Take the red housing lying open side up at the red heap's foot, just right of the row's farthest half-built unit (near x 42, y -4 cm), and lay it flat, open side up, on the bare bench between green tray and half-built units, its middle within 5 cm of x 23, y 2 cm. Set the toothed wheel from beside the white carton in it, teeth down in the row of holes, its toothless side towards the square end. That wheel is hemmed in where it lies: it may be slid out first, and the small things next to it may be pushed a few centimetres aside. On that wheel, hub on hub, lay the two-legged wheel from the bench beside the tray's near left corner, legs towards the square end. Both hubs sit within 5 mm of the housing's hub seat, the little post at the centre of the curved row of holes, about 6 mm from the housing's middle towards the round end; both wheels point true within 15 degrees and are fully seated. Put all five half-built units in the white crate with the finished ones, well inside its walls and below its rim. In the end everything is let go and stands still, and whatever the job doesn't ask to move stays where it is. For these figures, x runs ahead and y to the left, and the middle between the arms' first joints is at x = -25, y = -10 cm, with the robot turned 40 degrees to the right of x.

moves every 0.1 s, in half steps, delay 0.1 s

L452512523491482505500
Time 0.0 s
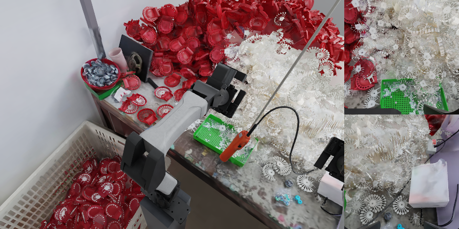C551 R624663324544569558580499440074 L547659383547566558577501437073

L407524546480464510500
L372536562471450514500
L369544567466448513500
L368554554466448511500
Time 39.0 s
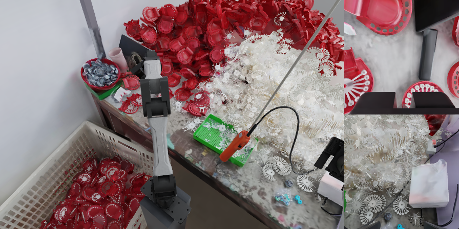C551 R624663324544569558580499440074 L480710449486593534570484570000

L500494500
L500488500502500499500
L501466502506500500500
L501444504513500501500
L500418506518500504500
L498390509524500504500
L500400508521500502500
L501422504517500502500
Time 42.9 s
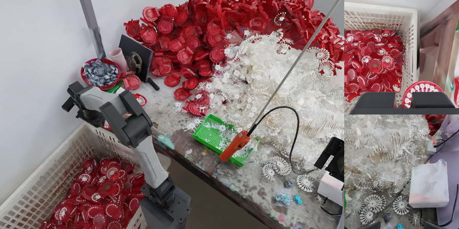C551 R624663324544569558580499440074 L420702390477593529545484588000

L403596394498498499500
L412620397493500498500
L438654417485504498500
L456672435480506501500
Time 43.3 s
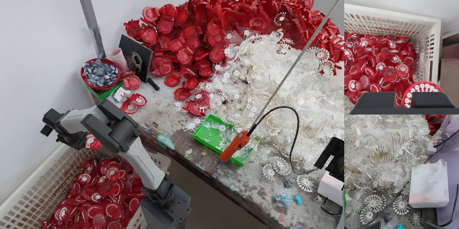C551 R624663324544569558580499440074 L401716372471592528540485591000

L468686444476506502500
L474690443469504502500
L473690437468502504500
L464688429467498507500
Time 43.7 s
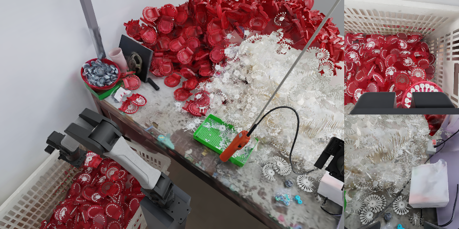C551 R624663324544569558580499440074 L394746366469593521542494590000

L456682429467498509500
L443674437468498513500
L437662444471500516500
L440658448473500516500
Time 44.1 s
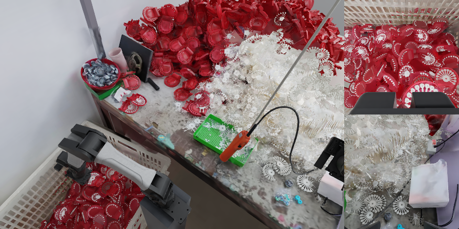C551 R624663324544569558580499440074 L390778356466594507542508590000

L456642458480500512500
L471630469486500508500
L480604480491500506500
L483586490493500506500
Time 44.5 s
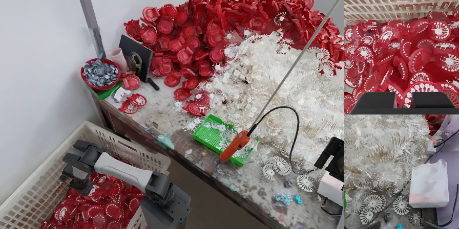C551 R624663324544569558580499440074 L386802351463593500542517589000

L481562493495498505500
L484550494495498505500
L492532492
L500522492
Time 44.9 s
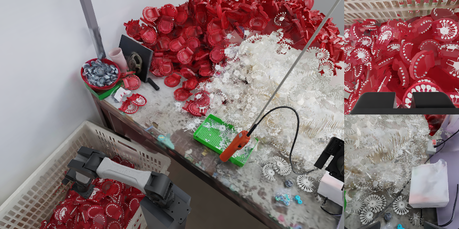C551 R624663324544569558580499440074 L383812351460592499541519589000

L504516491
L502514491
L502514491498500499520
L502514491498500499520
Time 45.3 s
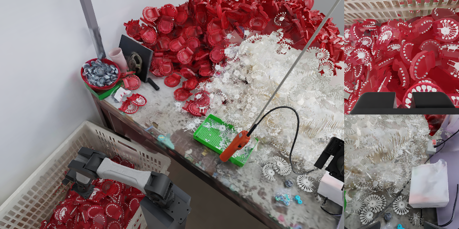C551 R624663324544569558580499440074 L383812351460592499541519589003

L504512493498500499515
L502508493
L500502494
L497498497
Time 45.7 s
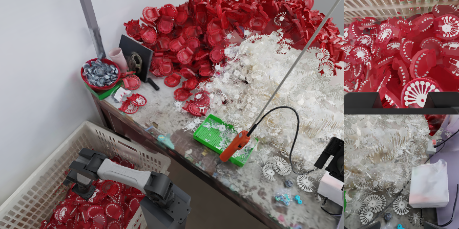C551 R624663324544569558580499440074 L384814350461592498541520589020

L496498499
L496498501
L496498501
hold
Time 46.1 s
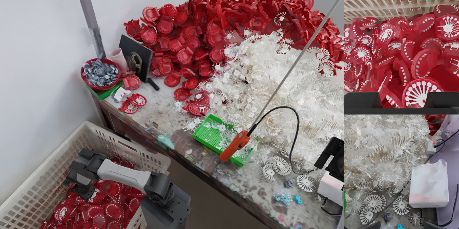C551 R624663324544569558580499440074 L383814350460592498541520589020

L491482505501500502500
L479464508502500506500
L468446513502500508500
L459428517503500510500
L451428519505500511500
L453436519505500511500
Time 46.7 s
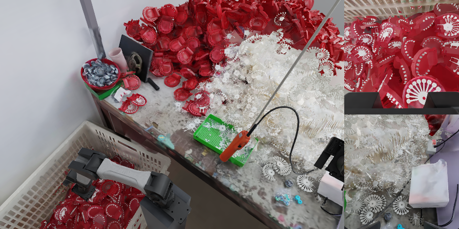C551 R624663324544569558580499440074 L383812350460592497541520589020

L465452516505500509500
L480466510
L486472508
L484470509
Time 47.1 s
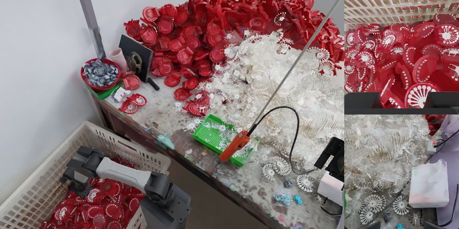C551 R624663324544569558580499440074 L381809351458591498541521589020

L480470510
L476474511503500505500
L482482509
L493494504
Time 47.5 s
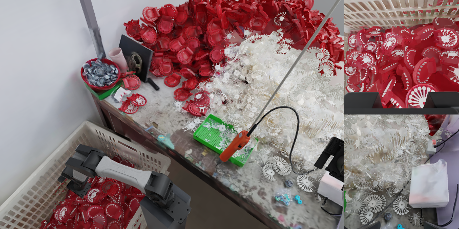C551 R624663324544569558580499440074 L378806352457590499540521589020

L502504501
L504506501
L504504501
L502504501
L502504501
L502504501
L502504501
L502504499
L502504499
L502504499
L492458510501500504500
L483412521503500510500
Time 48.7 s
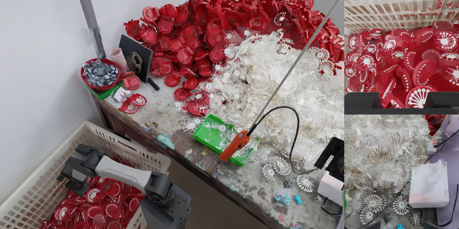C551 R624663324544569558580499440074 L378805352456590499540520589020

L502358539503500510500
L513320557506500515500
L532302572506500515500
L556306576506502513500
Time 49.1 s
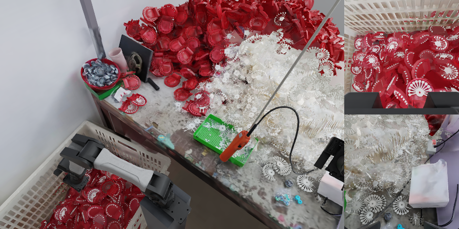C551 R624663324544569558580499440074 L381785355455589500540520589020

L575318569504500507500
L585328556
L585332554502496506500
L581328555502496508500
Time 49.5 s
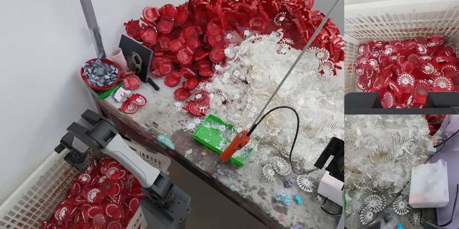C551 R624663324544569558580499440074 L391753367453588504543519588020

L582328557505496509500
L582330557505494509500
L590348565505494509500
L597366573505494511500
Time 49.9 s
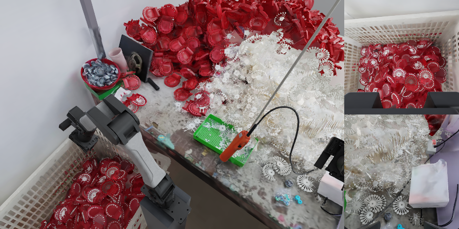C551 R624663324544569558580499440074 L405724376452587506544518588020

L597380592508494514500
L596380602511492518500
L597380606513492517500
L598380608515490519500
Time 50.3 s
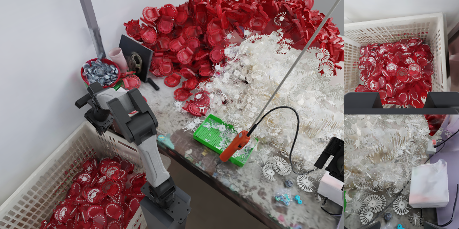C551 R624663324544569558580499440074 L424705390451587506546520586020

L600398610515490519500
L606414614517488518500
L615452618515488517500
L620492623510488514500
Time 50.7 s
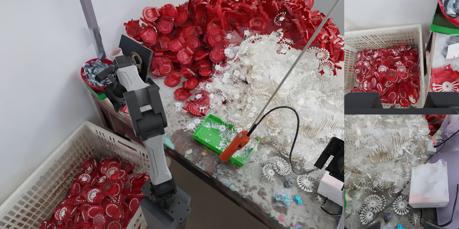C551 R624663324544569558580499440074 L443686408445583513546518587020

L611528611505488509500
L594542601505488509500
L538556571506488509500
L492568548506490509500
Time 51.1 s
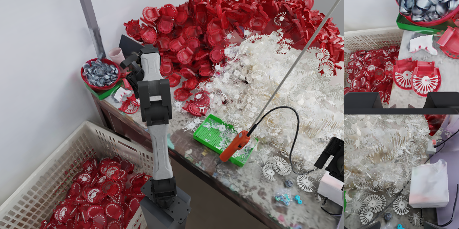C551 R624663324544569558580499440074 L462688426442581514546517587020

L479556522502492508500
L481544499493494506500
L489538489489496505500
L494538491491496505500
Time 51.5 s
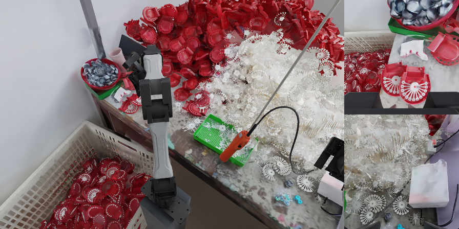C551 R624663324544569558580499440074 L461691432441578518543513589020

L494538491490496503500
L494538491490496503500
L495534491492498502500
L498522492494498502500
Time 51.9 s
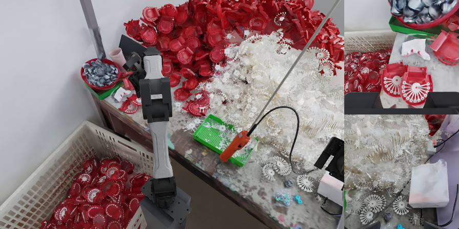C551 R624663324544569558580499440074 L460694431440578515542516589020

L497506497
hold
L501496502
hold
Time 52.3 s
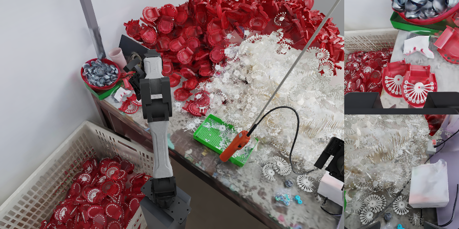C551 R624663324544569558580499440074 L460696430439578513542518589020

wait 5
L501496502
L501496504
L489508507
L478522510501500502500
L470534510
L464540506
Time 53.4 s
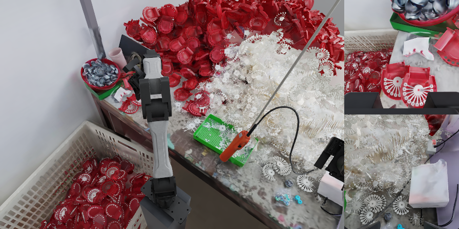C551 R624663324544569558580499440074 L458697432439578513541516590020

L470538498
L477536492492504502500
L489534489492504500500
L492532488492504500500
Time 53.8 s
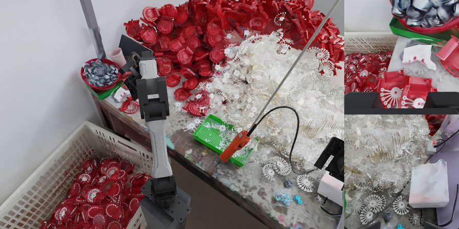C551 R624663324544569558580499440074 L453701434438577514539515591020

L496526486492504500500
L498522486492504500500
L498520486492504500500
L498520486492504500500
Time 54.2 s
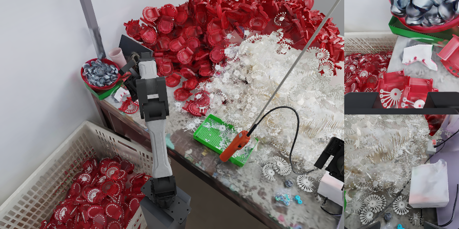C551 R624663324544569558580499440074 L453702434438577514540515591020

L498520486492502500500
L499516488494502500500
L498508494
hold
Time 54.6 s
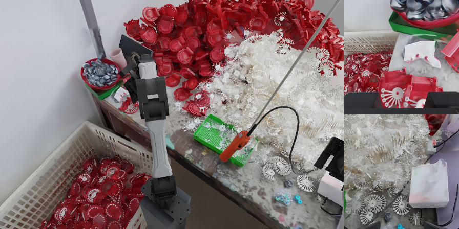C551 R624663324544569558580499440074 L453704432438577513540518590020

hold
L501500502500500500480
L499500502500500500480
L499500502500500500494
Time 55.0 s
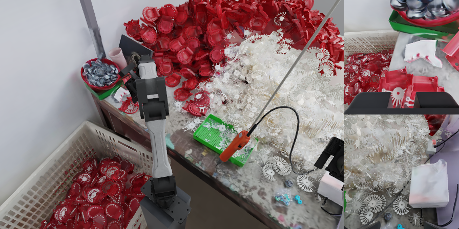C551 R624663324544569558580499440074 L453704432438577512541519589003

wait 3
L501494502502500499500
L501486504504500501500
L502466506509500502500
L500446506513500503500
L500420508519500503500
L501394510526500503500
L501394510526500503500
L500408508524500504500
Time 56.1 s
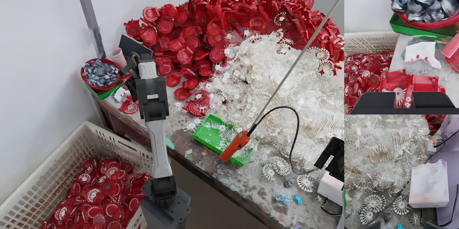C551 R624663324544569558580499440074 L453702432437577514541517590000

L500430506518500504500
L501448504513500503500
L501452504513500501500
L501452504513500501500
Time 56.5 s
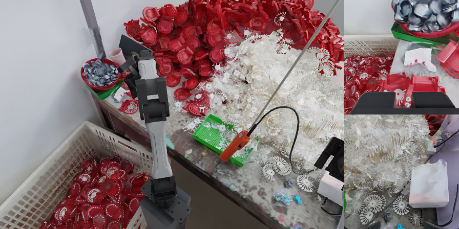C551 R624663324544569558580499440074 L452697433437576517541514590000

L501454504511500501500
L501466502509500502500
L501482502
hold
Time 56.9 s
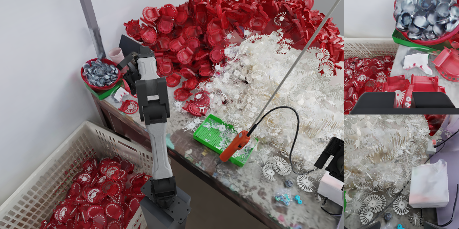C551 R624663324544569558580499440074 L452691433436574521541509591000

L502504501
L501506502
L501504502
L502504501
L501504502
L501504502
L501504502
L501504502
L501504502
L459496463487498497500
L418488427474498495500
L380486400478496496500
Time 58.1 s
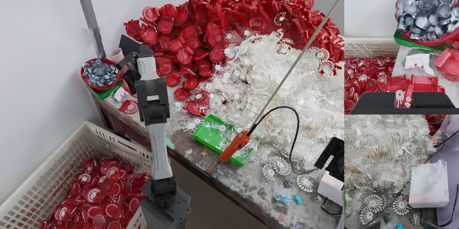C551 R624663324544569558580499440074 L450691430437575518540512591000

L364484396489498497500
L375498391495502497500
L391516389495506497500
L400558392493508496500
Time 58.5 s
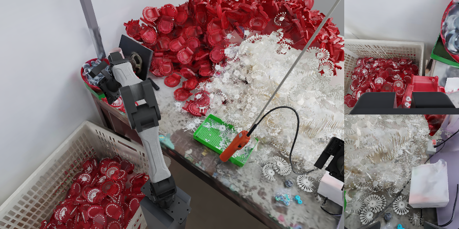C551 R624663324544569558580499440074 L426690415435576510533516593000

L407592393490510492500
L411616394487510489500
L415620392489510489500
L423634407488512487500
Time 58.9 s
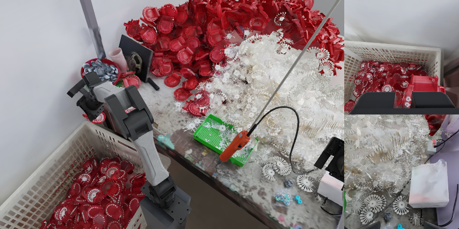C551 R624663324544569558580499440074 L405701399434574510530515594000

L440662415485514481500
L472700433479520475500
L494718448478524471500
L505720457479526468500
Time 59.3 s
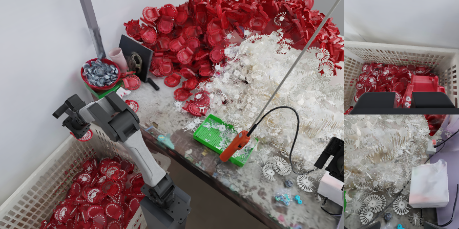C551 R624663324544569558580499440074 L390721387435576509532517593000

L506714461481524470500
L496704462484522471500
L480690472488520478500
L471680479491520482500
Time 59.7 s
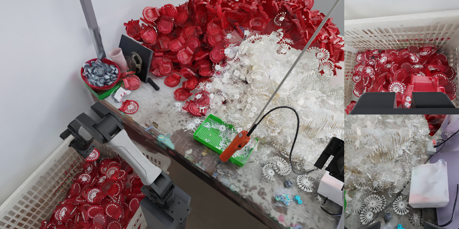C551 R624663324544569558580499440074 L389756380448585505543521588000

L473678476491520482500
L481676474491520482500
L489674474491518482500
L501658479494514485500
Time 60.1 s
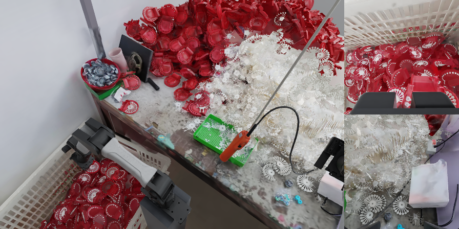C551 R624663324544569558580499440074 L382785377455589505551521584000

L510642485497512488500
L516614490498508492500
L517594493498506494500
L514572492498504494500
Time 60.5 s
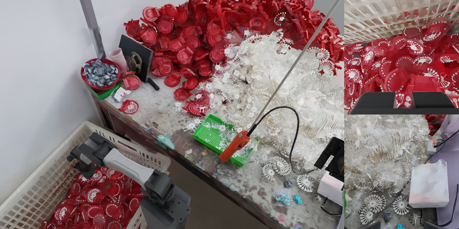C551 R624663324544569558580499440074 L381805376458591505555521581000

L516560491500504494500
L518544491500502494500
L520532490500502492500
L522526488498502492500
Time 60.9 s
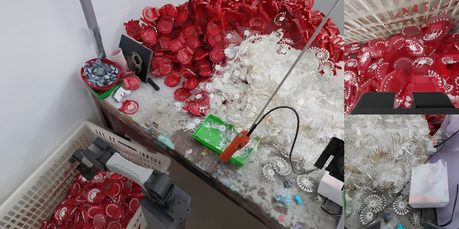C551 R624663324544569558580499440074 L381811376458590505555521581000

L520524488498502494500
L522526488498502494520
L524526487498502492520
L522524488498502494516
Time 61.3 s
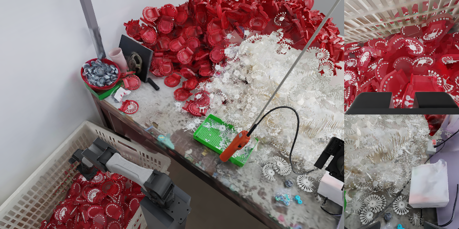C551 R624663324544569558580499440074 L381812376458591505555521581013

L516516491
L509506494
L503502497
L503502495
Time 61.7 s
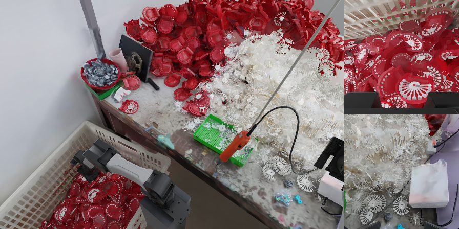C551 R624663324544569558580499440074 L383814375460591505556520580021

L503502495
L503502497
L503502497
L495484503502500501500
L484464510
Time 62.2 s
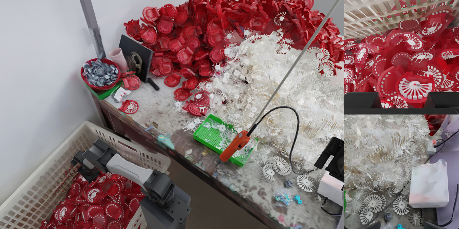C551 R624663324544569558580499440074 L384815375460592505557520580021

L472442518503500505500
L445414534508500512500
L436412540508500514500
L434420541510500516500
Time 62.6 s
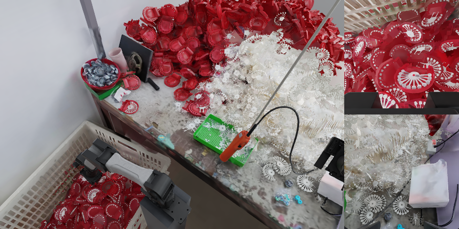C551 R624663324544569558580499440074 L387815373463593503557520580021

L445438534508500512500
L459452526506500509500
L466458522504500507500
L466458522504500507500
